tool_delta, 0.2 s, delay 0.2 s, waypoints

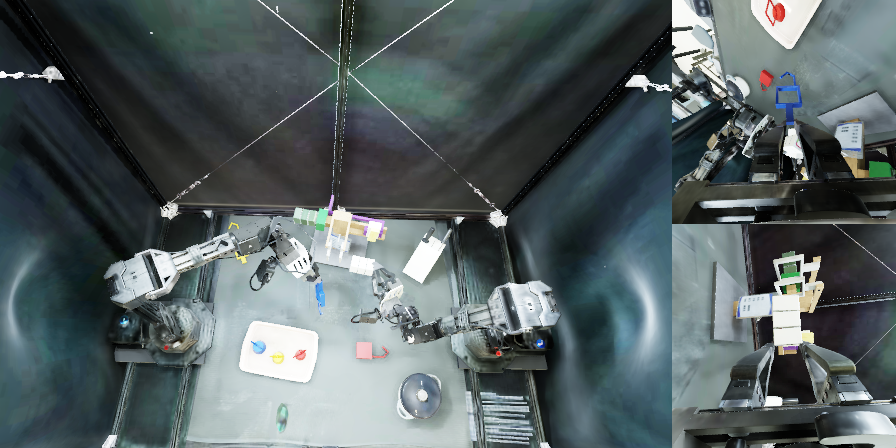R 143 1052 367, -47 10 88, 6 -99 15, 35. L -22 1014 323, 45 83 -33, -36 51 78, 11. Camera 1227, 3 90 44, 100 -3 0

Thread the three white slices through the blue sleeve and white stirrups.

R499512525488501487493 L482488483488497536493
